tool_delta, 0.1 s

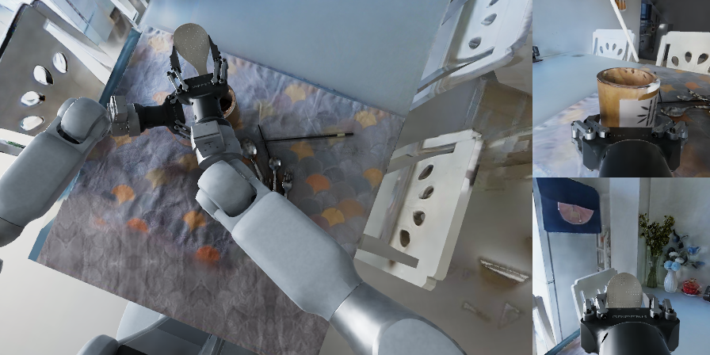R -139 606 329, -24 15 96, 97 0 24, 64. L -134 846 278, 90 37 22, 23 0 -97, 96. Camera 893, 0 99 13, 100 0 0

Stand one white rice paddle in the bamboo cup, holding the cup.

R451505507498501501459 L500500500500500500490
